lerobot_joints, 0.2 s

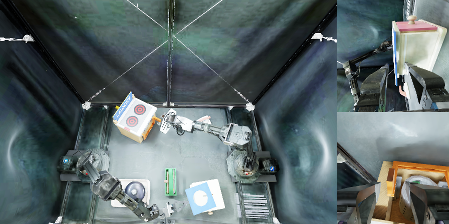R joints -25 24 -5 -13 37 -172, 266 52 115, 35 43 -84, -89 44 -14, 38. L joints -37 43 5 -59 -66 126, -208 -100 111, 24 -97 0, 1 0 -100, 30. Camera -219 12 1231, 44 -1 -90, 1 -100 1
{"right_j1.pos": -25.0, "right_j2.pos": 24.3, "right_j3.pos": -4.6, "right_j4.pos": -12.8, "right_j5.pos": 37.3, "right_j6.pos": -171.8, "right_grip.pos": 56, "left_j1.pos": -36.7, "left_j2.pos": 43.2, "left_j3.pos": 4.8, "left_j4.pos": -59.2, "left_j5.pos": -65.7, "left_j6.pos": 126.0, "left_grip.pos": 45}

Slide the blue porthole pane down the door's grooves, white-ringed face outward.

{"right_j1.pos": -25.7, "right_j2.pos": 25.1, "right_j3.pos": -6.7, "right_j4.pos": -12.3, "right_j5.pos": 35.6, "right_j6.pos": -171.8, "right_grip.pos": 57, "left_j1.pos": -34.9, "left_j2.pos": 44.3, "left_j3.pos": 1.9, "left_j4.pos": -58.5, "left_j5.pos": -64.2, "left_j6.pos": 127.1, "left_grip.pos": 46}
